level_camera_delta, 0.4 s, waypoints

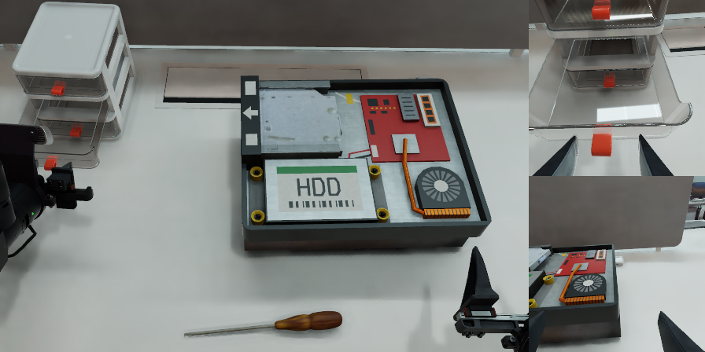R 299 538 259, 0 4 100, 100 6 0, 88. L -304 626 446, 5 46 88, 100 0 -5, 47. Camera 701, 1 82 57, 100 -2 0

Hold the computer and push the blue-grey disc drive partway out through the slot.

L500497502501500500499
